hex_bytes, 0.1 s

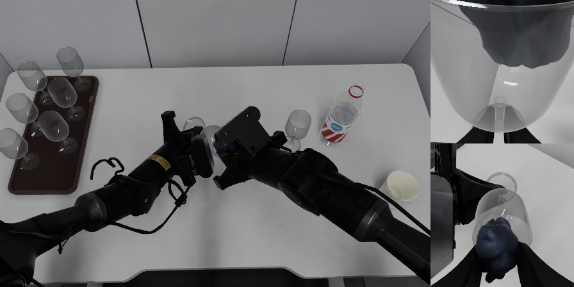R 26 609 307, -43 72 55, 78 0 62, 28. L -40 675 383, 47 41 78, 22 80 -56, 7. Camera 866, 0 88 47, 100 0 0

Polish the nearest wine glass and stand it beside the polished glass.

7FE7F78028207F4904FFF800800800800800800FFF
